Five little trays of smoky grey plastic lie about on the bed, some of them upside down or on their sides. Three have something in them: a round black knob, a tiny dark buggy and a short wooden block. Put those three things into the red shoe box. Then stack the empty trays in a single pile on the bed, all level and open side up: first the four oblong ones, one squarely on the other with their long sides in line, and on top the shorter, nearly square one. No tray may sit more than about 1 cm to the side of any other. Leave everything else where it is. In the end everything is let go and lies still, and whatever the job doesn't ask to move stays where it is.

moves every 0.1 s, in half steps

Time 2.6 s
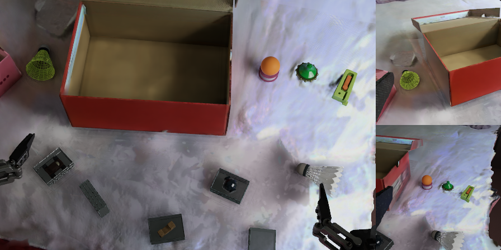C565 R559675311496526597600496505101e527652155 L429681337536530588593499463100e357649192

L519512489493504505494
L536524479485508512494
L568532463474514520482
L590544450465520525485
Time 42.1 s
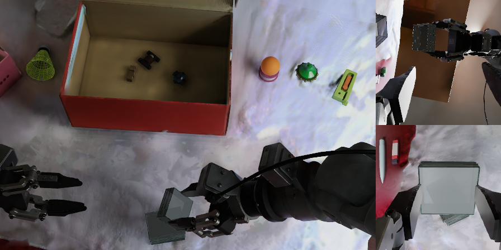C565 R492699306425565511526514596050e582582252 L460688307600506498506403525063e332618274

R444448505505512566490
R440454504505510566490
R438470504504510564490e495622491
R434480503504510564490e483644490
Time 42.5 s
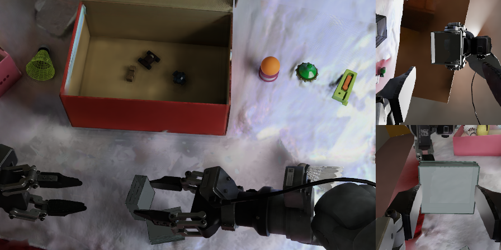C565 R479688307404521519523522595050e583600250 L460688307600506498506403525063e332618274

R448496505503510550490 Le504490516
R460512501500506534490 Le504488518
R480510503500504518490e483560492
R494508501e496530484
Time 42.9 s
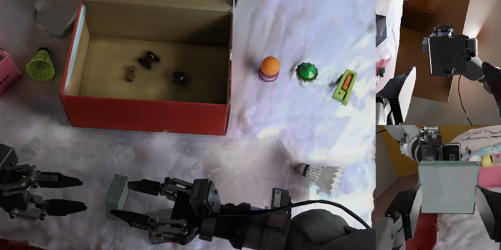C565 R472688307403500522521526594050e578617250 L460688307600506498506403525063e332617276

R503500506
hold
hold
hold
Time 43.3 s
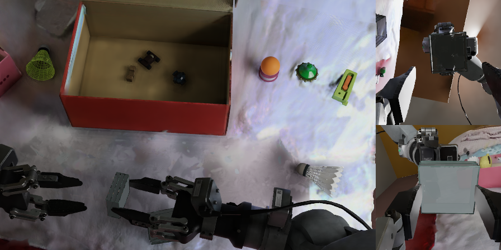C565 R472688307403500523522526594050e579618249 L460688307600506498506403525063e332617276

hold
hold
hold
L514500500
L528500500500500502500
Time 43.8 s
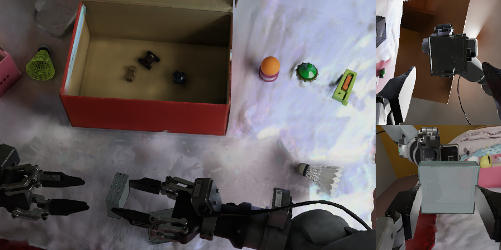C565 R472688307403500523522526594050e579618249 L462688307600506499506403525063e333617277

L540498499501502504500
L546496500
L542496500502500502500
L532498500
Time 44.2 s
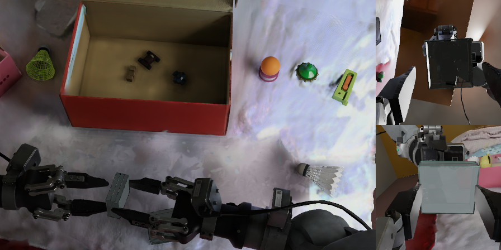C565 R472688307403500523522526594050e579618249 L470688307600508498508403524063e335620279

L526498501
L524500501
L514500500500502500473
L504500501500502500473e506494511
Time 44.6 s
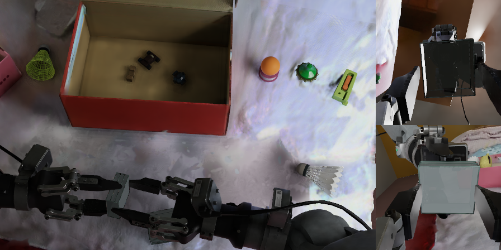C565 R472688307403500523522526594050e579618249 L474688306600508497508403524051e337621281

L499502504500500502482e503492510
L499502504500498500491
L499500504500498500491
L499500504500500500491
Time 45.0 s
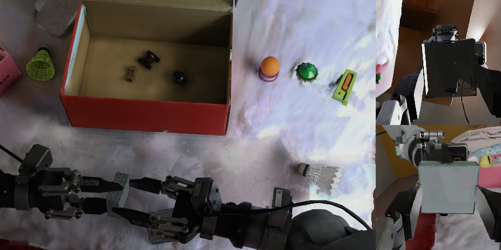C565 R472688307403500523522526594050e579618249 L474688306600508497508403524046e338621282

L499500504
L499500504
hold
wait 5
R500502498500498500516
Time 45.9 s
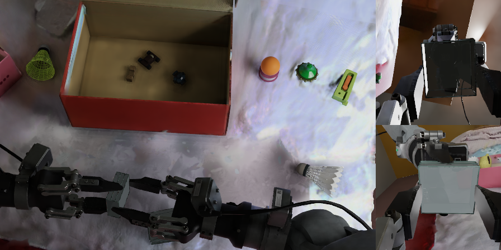C565 R472688307403499523522526594051e579618248 L474688307600508497509403524046e338621282

R500502498500498500516
R500500498500500500512e504510483
Re504510483 L501500494
R524496499 L491502493501500506490
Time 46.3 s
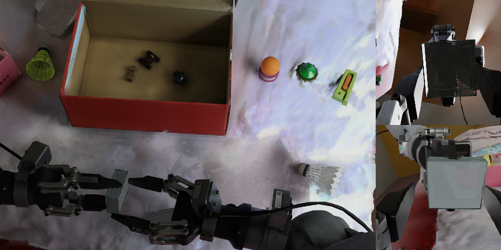C565 R473688306402499522521526594065e580619245 L474688307600509498509403524046e337620282

R546498494 L481504492502500512490
R582506493494512487500e540480418 L495514493506498533490
R602510493485522476500e554458386 L516524486509498553490
R614508489478534469500 L533508475509500555490
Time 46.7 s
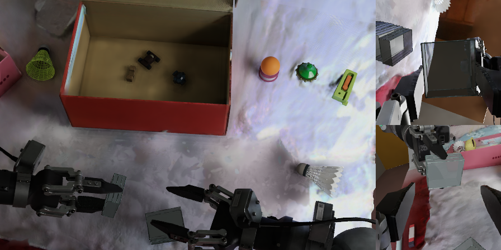C565 R491691304407514533536531588065e587612230 L472695308592540502538410520046e334614281

R609506488475538463500 L539506475511500555490
R609502486473538461500 L541506474511502555490
R607502488472538459500 L545506472509502555490
R605502488472540457500 L546510478512502557490e596544582
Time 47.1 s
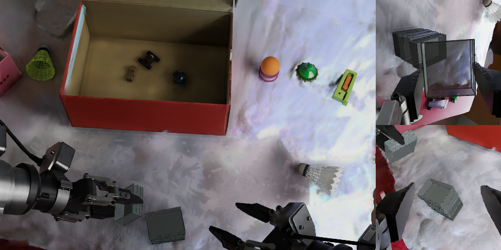C565 R516696301430550550569533564065e592595206 L477701305564576509574435516046e345614293

R606500490472540457500 L545512476512502557490e629552592
R606498492472538457500 L546512480509500555490
R608500496472538455500 L544516482510500557490
R608498496474538457500 L539522491512500559490
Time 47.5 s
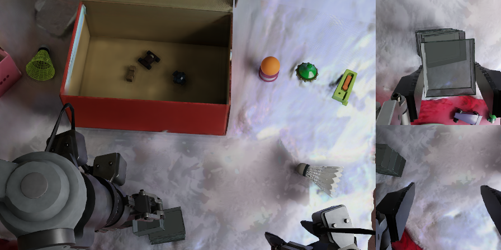C565 R539700298467580550593518532065e590588190 L485704302526595515595472514046e378621311

R606498496474536457500 L537524491512500559490
R585498499481528466500 L526520499510500543490
R557492505489518475500 L518516502508500529490
R531494504494508487500 L504510503504500518490
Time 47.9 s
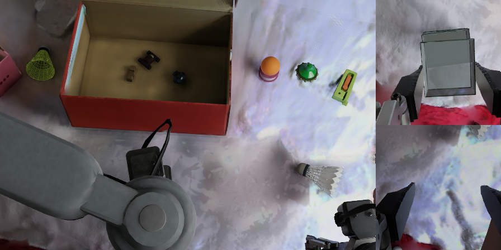C565 R554702296493591542599501512065e590588189 L490708301498598521599499514046e408618317

R509490511 L504504499e523486503
R507492507 L496502501e503488504
R509492507
R509492507
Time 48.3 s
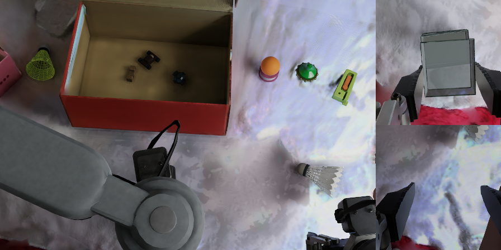C565 R555701297494590542599501513065e590588190 L490708301497598521599500514046e411617317

R506496503
R504500499
R504500499
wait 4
L499514508
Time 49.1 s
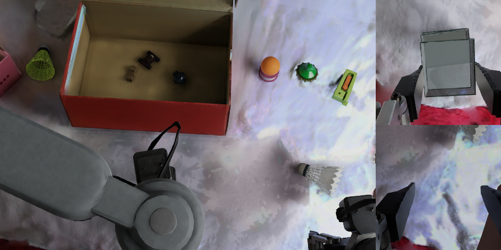C565 R555700297495590542599500513065e590588190 L490708301497598521599500513046e411617317

L498526514
L495536521
L495538521
L496532515
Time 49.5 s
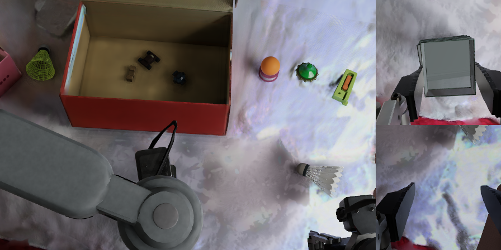C565 R555700297495590542599500513065e590588190 L490715304497598521599500513046e410619316

L497524508e500500500
L499518506e502496502
L499514506
L501508504500498500516
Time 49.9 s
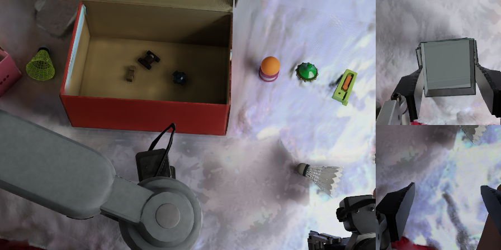C565 R555700297495590542599500513065e590588190 L489718305497598521599501513047e410620316

L500504502498500500516
L500502500500500498512
hold
L500484500
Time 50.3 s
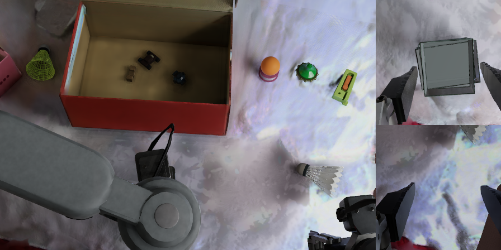C565 R555700297495590542599500513065e590588190 L489718304497598521599500513060e410619316

L500466502
L502434500
L503412496
L507402493
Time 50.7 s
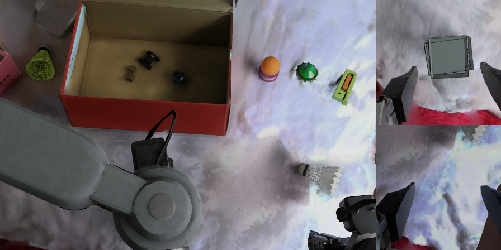C565 R555700297495590542599500513065e590588190 L489705303496598521599501513060e410613318

L507400491
L507424493
L508446497
L504474499
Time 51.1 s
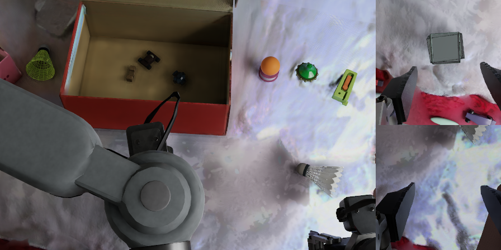C565 R555700297495590542599500513065e590588190 L490692302497598521599500513060e410604320

L502490502
hold
hold
hold
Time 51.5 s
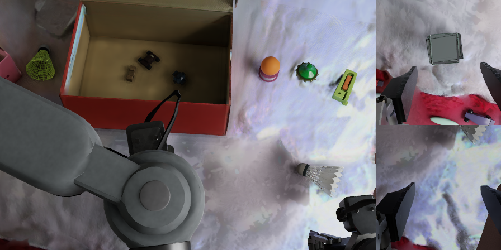C565 R555700297495590542599500513065e590588190 L490691302497598521599500513060e411603321

hold
hold
hold
hold
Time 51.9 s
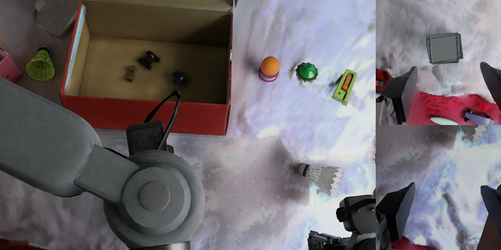C565 R555700297495590542599500513065e590588190 L490691301497598521599500513060e411603321

hold
hold
hold
hold
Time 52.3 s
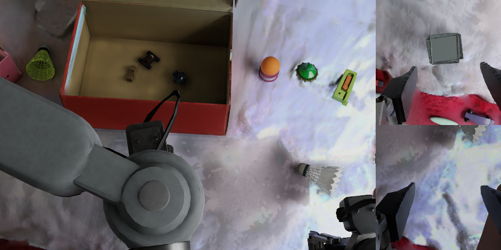C565 R555700297495590542599500513065e590588190 L490691302497598521599500513060e411603321

done
